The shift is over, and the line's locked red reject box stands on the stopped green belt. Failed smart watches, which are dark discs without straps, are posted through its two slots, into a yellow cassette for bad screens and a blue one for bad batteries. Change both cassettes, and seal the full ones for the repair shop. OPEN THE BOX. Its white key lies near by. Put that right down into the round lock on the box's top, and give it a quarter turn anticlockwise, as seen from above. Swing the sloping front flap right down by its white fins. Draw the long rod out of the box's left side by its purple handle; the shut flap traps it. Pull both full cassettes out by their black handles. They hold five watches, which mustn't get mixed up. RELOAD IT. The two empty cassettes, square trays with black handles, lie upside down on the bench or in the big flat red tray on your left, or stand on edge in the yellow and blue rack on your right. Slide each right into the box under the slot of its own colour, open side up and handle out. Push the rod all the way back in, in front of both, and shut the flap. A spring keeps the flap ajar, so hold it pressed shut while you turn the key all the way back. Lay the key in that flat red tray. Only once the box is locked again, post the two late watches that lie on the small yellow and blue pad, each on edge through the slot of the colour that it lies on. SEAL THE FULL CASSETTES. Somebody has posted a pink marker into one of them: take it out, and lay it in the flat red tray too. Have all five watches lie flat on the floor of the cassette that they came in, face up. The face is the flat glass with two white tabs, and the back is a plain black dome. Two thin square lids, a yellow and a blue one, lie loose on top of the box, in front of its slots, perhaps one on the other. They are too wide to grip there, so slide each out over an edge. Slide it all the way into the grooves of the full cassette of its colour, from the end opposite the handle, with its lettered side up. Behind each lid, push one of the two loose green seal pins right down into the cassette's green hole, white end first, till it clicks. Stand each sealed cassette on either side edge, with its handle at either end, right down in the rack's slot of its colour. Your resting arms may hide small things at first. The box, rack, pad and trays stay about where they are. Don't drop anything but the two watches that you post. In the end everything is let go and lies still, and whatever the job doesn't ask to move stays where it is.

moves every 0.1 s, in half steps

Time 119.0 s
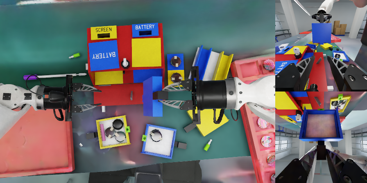C584 R505643261403525500500500400022e599573216 L459676263597526499499501400038e384602209

L484500500
L486500500
L492500501
hold
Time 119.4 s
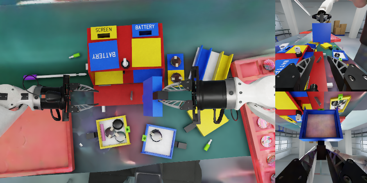C584 R505643261403525500500500400022e599573216 L457676263597526499499501400038e384602209

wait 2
R493504491501496496490e496496501
R478514469502486486490e485486508
R459528442506470473490e470474516
R453542417512458459490e455462522
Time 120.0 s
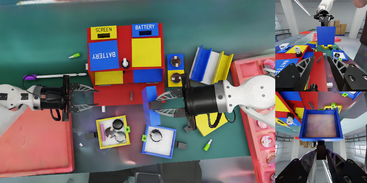C584 R500649253409540487515502401022e595569219 L457676263597526499499501400038e384602208

R459556402519450446490e440452522
R478568396529442437490e429446521
R500576409539438433490e417444519
R521576432549436434490e409444514
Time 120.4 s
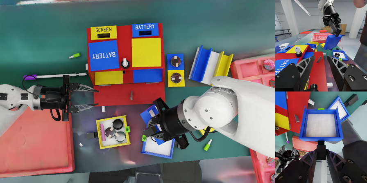C584 R499665234448581471556506417022e580559223 L457676263597526499499501400038e384602208

R534564460559434437490e404448507
R536550491566434444490e403452499
R525530511566436456490e404458493
R509514521563438466490e409464488
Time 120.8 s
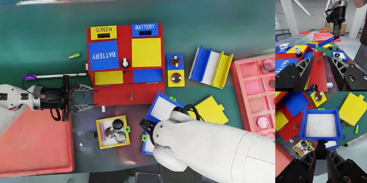C584 R505675234491600502589509455022e561550223 L457676263597526499499501400038e384602208

R493502523558444476490e417474487
R481494520547452484490e431480487
R478492511533462492490e449486487
R483494506519476496490e471492490
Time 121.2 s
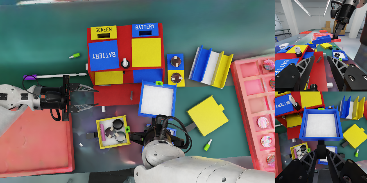C584 R502674238496595530599508487022e548546221 L457676263597526499499501400038e384602208

R494498499506490499490e488498496
hold
hold
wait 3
R503512510504498499490e487508508
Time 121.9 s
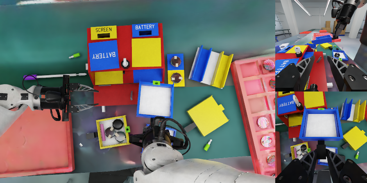C584 R502674238495594533599508491022e545547221 L457676263597526499499501400038e384602208

R506544529513492492490e456530530
R509578542520482487490e422560552
R501596536524472489490e408580556
R491588523521470493490e415582545
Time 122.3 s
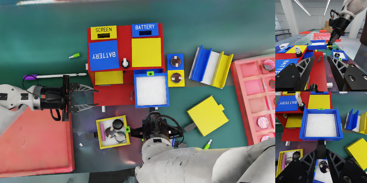C584 R502688247495588547600502507022e532557229 L457676263597526499499501400038e384602208

R489562505511478495490e442560526
R494528499502492498490e476528511
R500508502
hold
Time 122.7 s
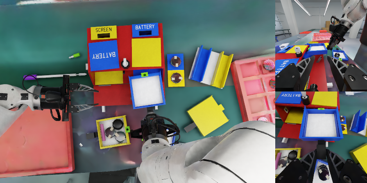C584 R500693247493587550599501514022e526563232 L457676263597526499499501400038e384602208

hold
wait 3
R502504500
R502508500
R500510500
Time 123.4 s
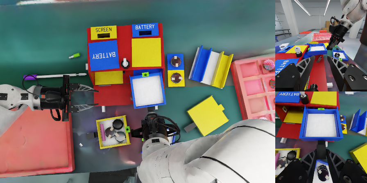C584 R501695247493587549599500513022e526564232 L457676263597526499499501400038e384602208

R498510498e477504493
R498510500e475504493
R500508502
R500506502
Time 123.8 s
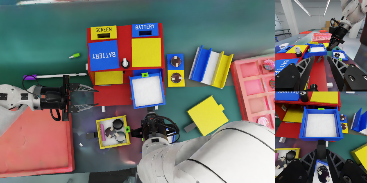C584 R501696247493587549599500514022e523565231 L457676263597526499499501400038e384602208

hold
hold
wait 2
R500512502
R502522502
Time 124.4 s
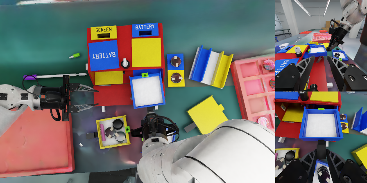C584 R501698247493587550599501513022e522566232 L457676263597526499499501400038e384602208

R502526502
R499524504
R499522506
R499520508
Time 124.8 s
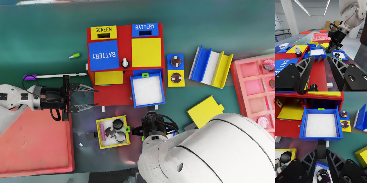C584 R501703248493587549599500513022e521571234 L457676263597526499499501400038e384602208

R499516508
R497514506500502500490
R497510506
R499508510500504500490
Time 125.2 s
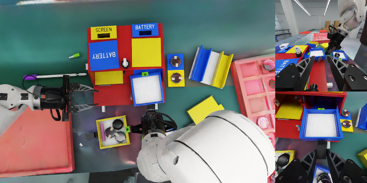C584 R500705250493587550599501512022e520573235 L457676263597526499499501400038e384602208

R500506512
R501504510
R501504510498502500490
R499504510500504500490
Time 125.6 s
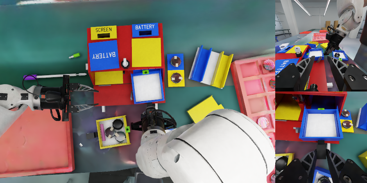C584 R500706252494587549599501511022e520574235 L457676263597526499499501400038e384602208

R499504510
R499504508
R501502506
R499502506500502498490
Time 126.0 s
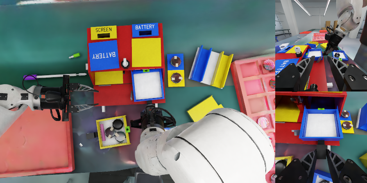C584 R500707254495587550600500509022e520575236 L457676263597526499499501400038e384602208

R499502508498504500490
R497502510
R497500510500504500490
R497500510
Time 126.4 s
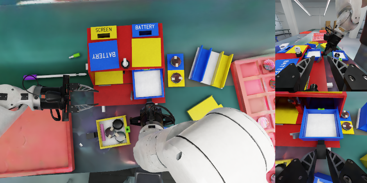C584 R500707256496587550600500507022e521575236 L457676263597526499499501400038e384602208

R497502506
hold
hold
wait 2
R501500510500502500490
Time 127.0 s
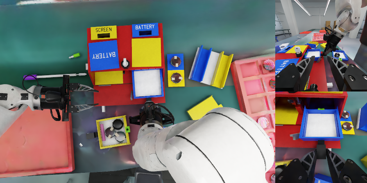C584 R499707256497587549600500506022e521575236 L457676263597526499499501400038e384602208

R499500524
R498498532
R499498524500502500490
R499498522
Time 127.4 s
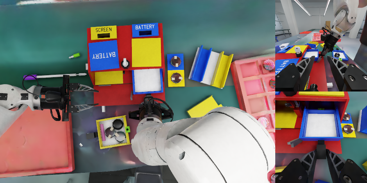C584 R499707261497587549600500505022e521575236 L457676263597526499499501400038e384602208

R500498528
R499498534
R501498524
R499498524
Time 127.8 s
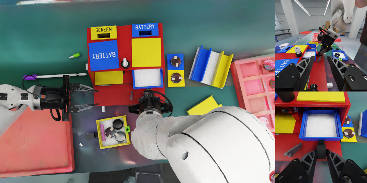C584 R499707265497587549600500505022e522575236 L457676263597526499499501400038e384602208

R498498528
R497498534
R498500532
R499500522
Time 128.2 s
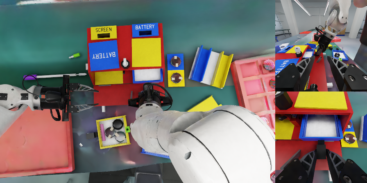C584 R499707271498587549600500505022e522575237 L457676263597526499499501400038e384602208

R499498522
R499500526
R498500532
R498500530
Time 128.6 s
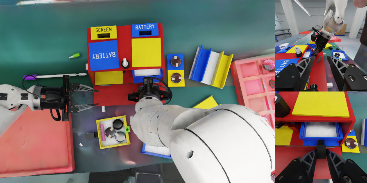C584 R498707276498587549600500505022e523576237 L457676263597526499499501400038e384602208

R498498530
R499498526
R499500524
R499500522
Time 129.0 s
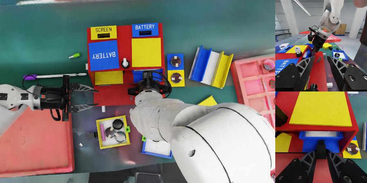C584 R498707281498587549600500505022e523577238 L457676263597526499499501400038e384602208

R499500520
R498500518
R498500516
R498498516
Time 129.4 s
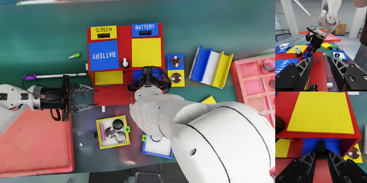C584 R498707284498587549600500505022e523577238 L457676263597526499499501400038e384602208

R498498514
R498500514
R498500512
R498500512
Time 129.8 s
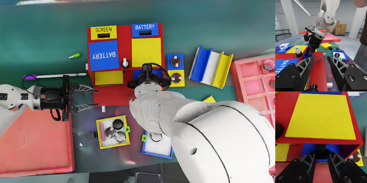C584 R498707287498587549600500505022e524578238 L457676263597526499499501400038e384602208

R499500510
R499500510
R499500510
R499498510
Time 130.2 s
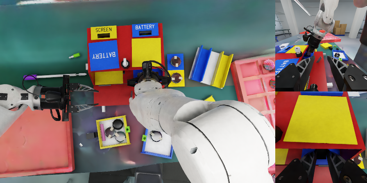C584 R498707288498587549600500505022e524578239 L457676263597526499499501400038e384602208

R499498510e492500497
R498500512e492502497
R500500512
R499500510
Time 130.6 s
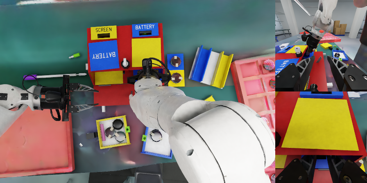C584 R498707291498587549600500505022e523579238 L457676263597526499499501400038e384602208

R499500506
hold
hold
hold
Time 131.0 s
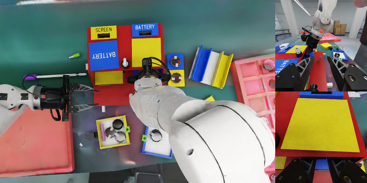C584 R498707291498587549600500505022e523579238 L457676263597526499499501400038e384602208

R500500502500502500521
R500500502500502500521
R500500500500500500515
hold
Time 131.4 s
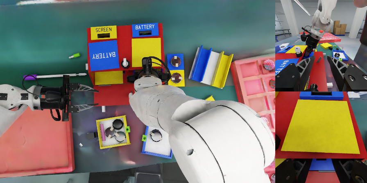C584 R498707291498587549600500505041e523579238 L457676263597526499499501400038e384602208

hold
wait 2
R501490492
R500478488
R500470488
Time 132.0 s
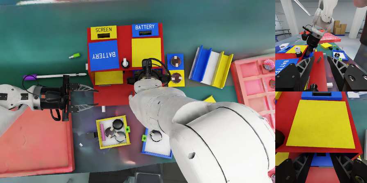C584 R498705289497587549600500505041e523577238 L457676263597526499499501400038e384602208

R499472490
R501472490
R501470494
R501468496
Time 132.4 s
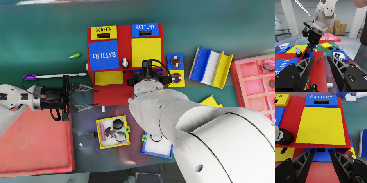C584 R498700287498587549600500505041e524571236 L457676263597526499499501400038e384602208

R501470494
R501470494
R501468494
R499468494
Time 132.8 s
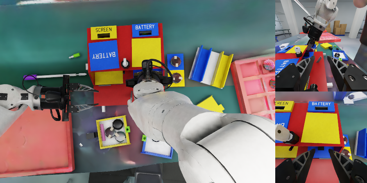C584 R498694286498587549600500505041e525566233 L457676263597526499499501400038e384602208

R499474496
R500474498
R502472500
R500468502
